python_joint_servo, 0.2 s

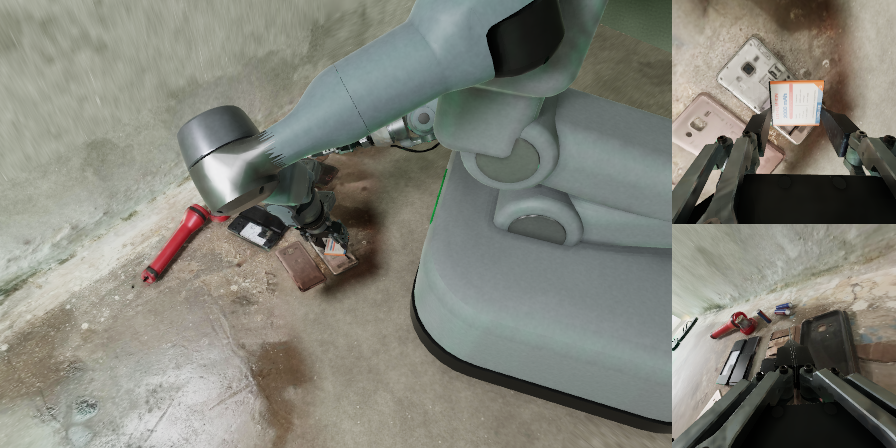R joints -72 51 -23 80 71 31 0, 374 -162 80, 86 32 -41, 7 -85 -52, 2. L joints 0 -58 97 -87 -53 26 18, 240 76 40, -22 -29 -93, -97 -6 24, 52. Camera 3 780 1019, 20 -61 -77, -95 -32 0
right.servo_j([-1.248, 0.889, -0.406, 1.390, 1.240, 0.549, -0.006])
right.gripper.move(0.002)
left.servo_j([-0.003, -1.006, 1.701, -1.518, -0.918, 0.450, 0.307])
left.gripper.move(0.052)

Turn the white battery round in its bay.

right.servo_j([-1.235, 1.018, -0.349, 1.167, 1.149, 0.662, -0.081])
right.gripper.move(0.000)
left.servo_j([-0.070, -1.054, 1.813, -1.517, -0.658, 0.278, 0.387])
left.gripper.move(0.012)
